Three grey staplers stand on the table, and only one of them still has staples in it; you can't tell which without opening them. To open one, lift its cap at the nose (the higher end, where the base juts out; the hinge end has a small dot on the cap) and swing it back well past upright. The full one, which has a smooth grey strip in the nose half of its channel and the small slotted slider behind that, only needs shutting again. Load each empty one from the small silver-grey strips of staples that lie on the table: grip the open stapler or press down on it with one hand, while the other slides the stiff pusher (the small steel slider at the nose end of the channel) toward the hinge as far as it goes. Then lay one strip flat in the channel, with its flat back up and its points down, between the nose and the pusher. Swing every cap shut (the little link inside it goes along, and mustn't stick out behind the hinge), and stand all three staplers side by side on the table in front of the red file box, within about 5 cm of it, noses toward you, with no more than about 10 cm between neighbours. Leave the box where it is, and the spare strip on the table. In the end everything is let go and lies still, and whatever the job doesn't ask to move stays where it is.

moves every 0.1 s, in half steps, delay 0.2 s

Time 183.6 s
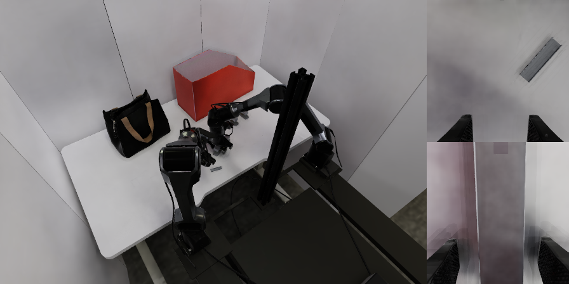C551 R510749438508599507582497443055 L492731409513597520584500446035

R503498502501500498486
R503498502501500498492
R506498502
R507498500
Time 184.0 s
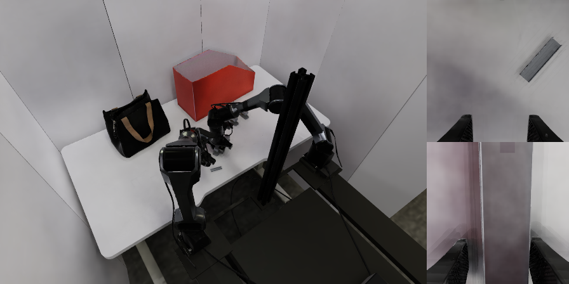C551 R510750438507599507582498443042 L492731409513597520584500446035

R507500500
R506498502499502497460
R504500500499502497460
R504500500499500497475
R504500500499500497475
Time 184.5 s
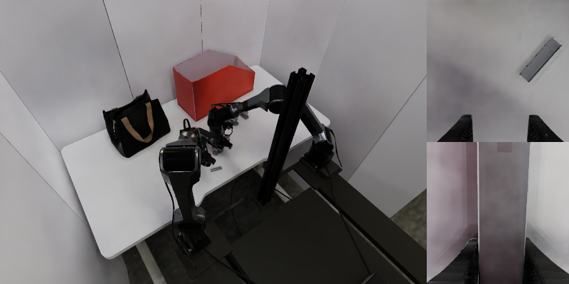C551 R510749439507599507582498443027 L492731409513597520584500446035

R504500500499500497475
hold
hold
hold
hold
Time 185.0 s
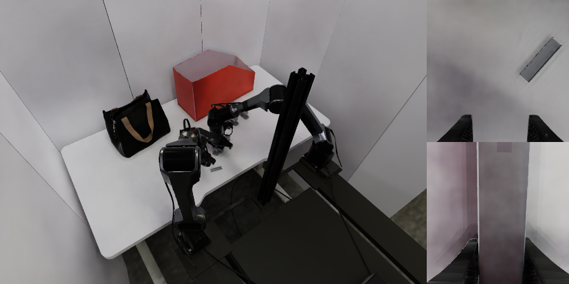C551 R510749439508599507582497443027 L492731409513597520584500446035

hold
hold
R498472503
R499446509500496500490
R498442522499480502490
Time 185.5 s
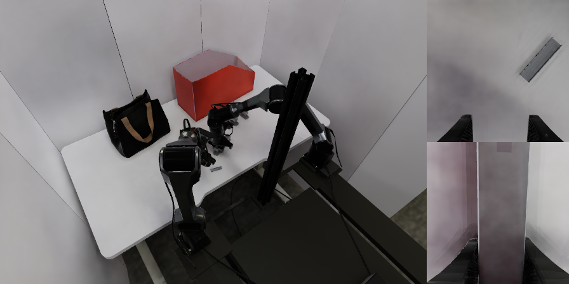C551 R511749438509599507582497443027 L492731409513597520584500446035

R490442534499466509490
R486452548497456512490
R486462555497452512490
R487470558500450512490
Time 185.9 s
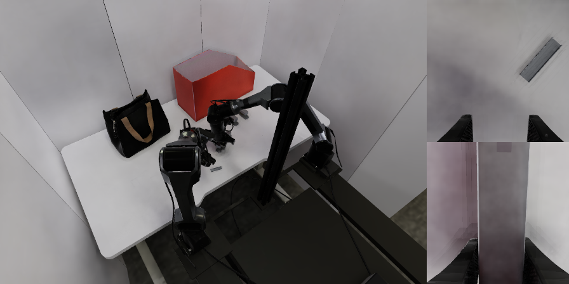C551 R513745441513599507588492452027 L492731409513597520584500446035

R487474558500450512490
R485474557500450514490
R484476559500450514490
R483476560502448515490
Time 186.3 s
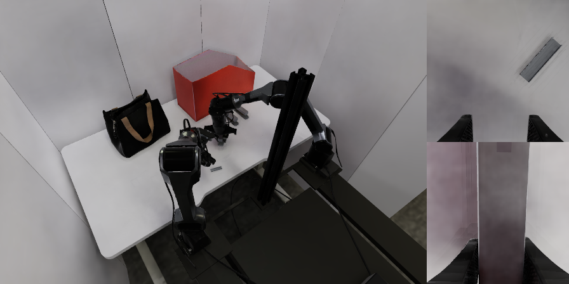C551 R514744449511599506597490477027 L492731409513597520584500446035

R483476560502448515490
R483474560502448515490
R483474560503450514490
R480474561505450515490
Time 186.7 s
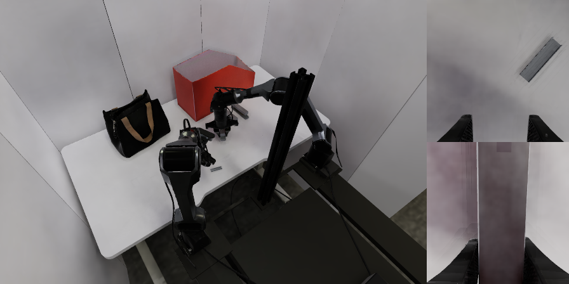C551 R516744457509599505599490505027 L492731409513597520584500446035

R476474563504450517490
R475474565505450518490
R475476565505450518490
R478488562506450516490
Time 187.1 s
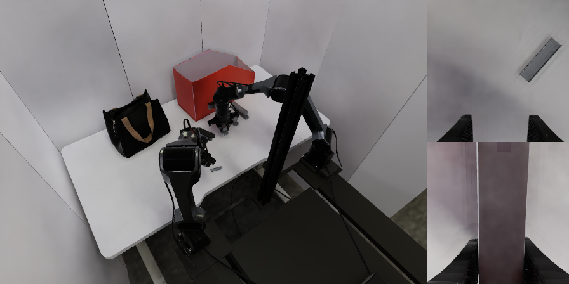C551 R517744465508600505596491528027 L492731409513597520584500446035

R476494556506454516490
R475494543506466516490
R472496532506480516490
R471496524508490514490
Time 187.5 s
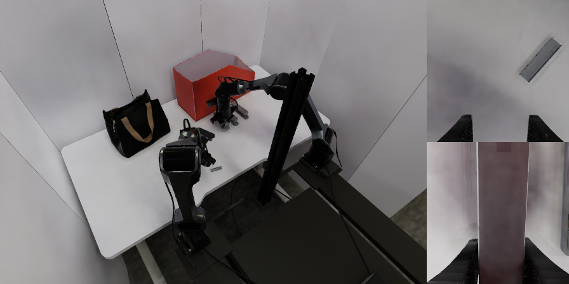C551 R518745473504600504583494555027 L492731409513597520584500446035

R471498520508496514490
R474494519506498513490
R472494518506498513490
R475498517506498513490
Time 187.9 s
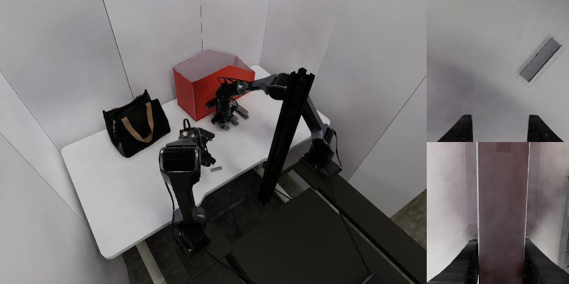C551 R518748475503600504580495560027 L492731409513597520584500446035

R476502516506498513490
R479504515504498512490
R481504512505498510490
R485504509504500509519
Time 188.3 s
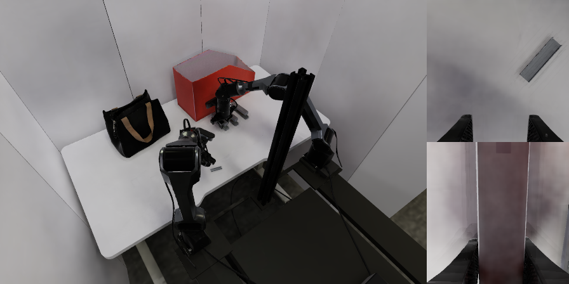C551 R517748476501600505580496560027 L492731409513597520584500446035

R485502509504500509519
R486500508504500509515
R485496509504500509500
R485496509504500509500
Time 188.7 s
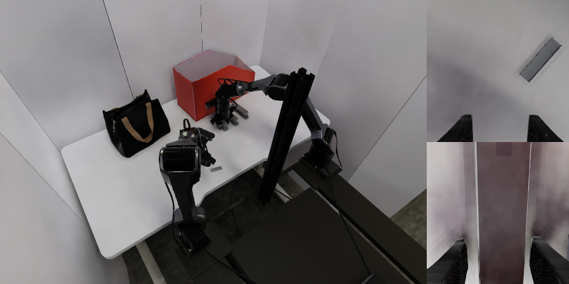C551 R516749476501600505580496560044 L492731409513597520584500446035

R485496509504500509500
R489496507503500507500
R491496506503500507500
R492496505
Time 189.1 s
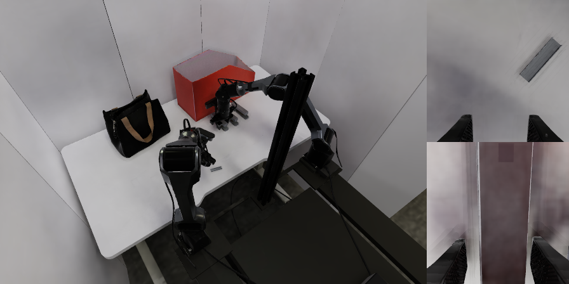C551 R516749476500600506580497560044 L492731409513597520584500446035

R495496504
R496496502
R499496502
hold
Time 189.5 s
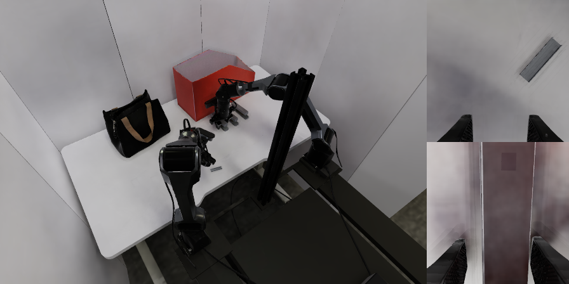C551 R515749477497600507580498560044 L492731409513597520584500446035

hold
R500470500
R500444500
R508408495
R513382491
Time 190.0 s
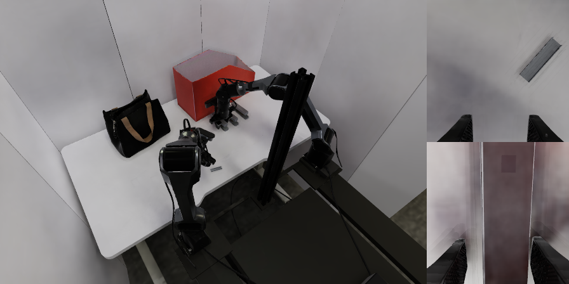C551 R514748477496600507580498560044 L492731409513597520584500446035

R524400484
R529432480
R530464479
R531482477
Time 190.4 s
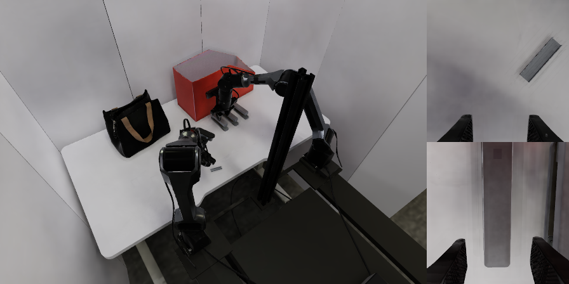C551 R516733477495600508580499560044 L492731409513597520584500446035

R525486480
R520486484
R517484485
R516486486
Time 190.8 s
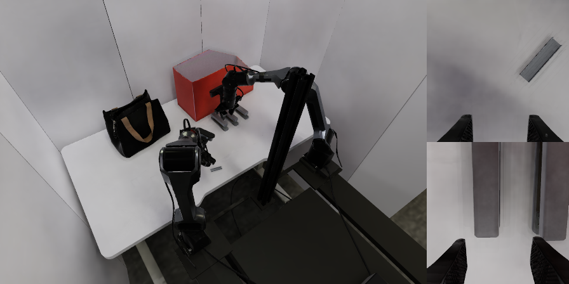C551 R521730474496600508580499560044 L492731409513597520584500446035

R514486485
R510488488
R505490492
R502492494
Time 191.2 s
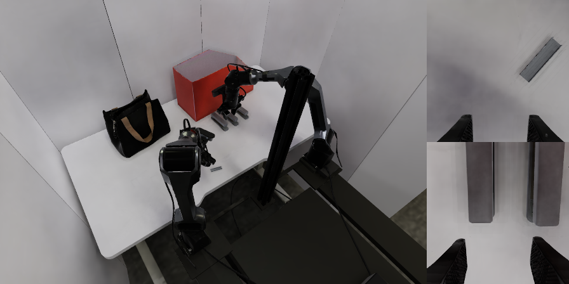C551 R523729473497600507580498560044 L492731409513597520584500446035

R502494494
R502494494
R499494494
R499496497
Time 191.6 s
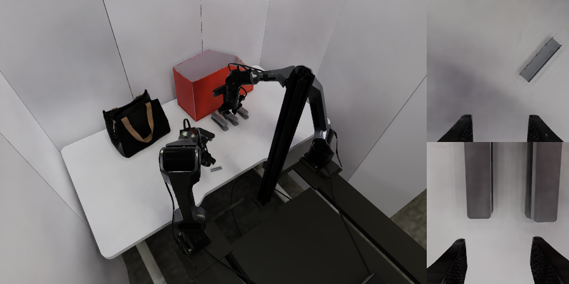C551 R524728472497600507580498560044 L492731409513597520584500446035

R499496497
R499496497
hold
hold
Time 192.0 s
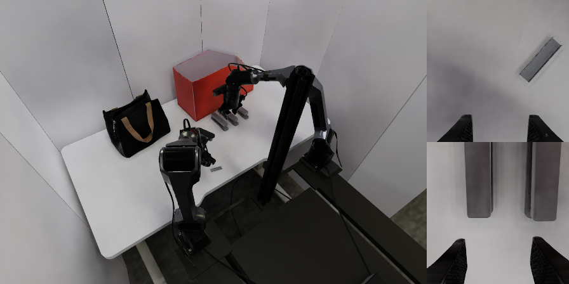C551 R524728472496600507580498560044 L492731409513597520584500446035

hold
hold
hold
hold
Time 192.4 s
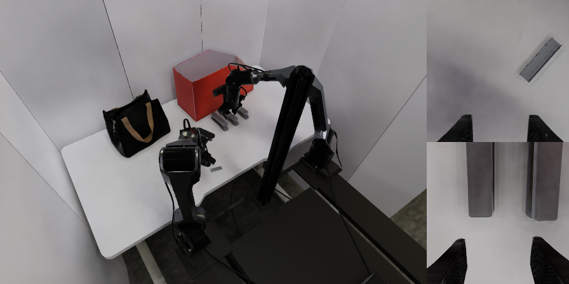C551 R524728472496600507580498560044 L492731409513597520584500446035

hold
hold
hold
hold
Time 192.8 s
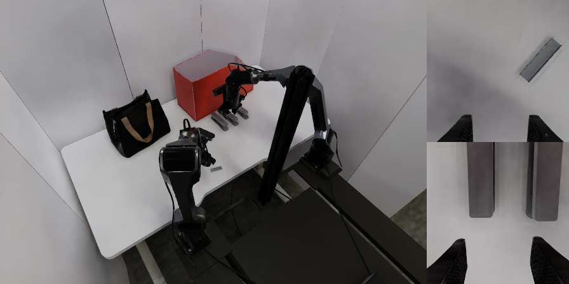C551 R524727472496600508580499560044 L492731409513597520584500446035

done
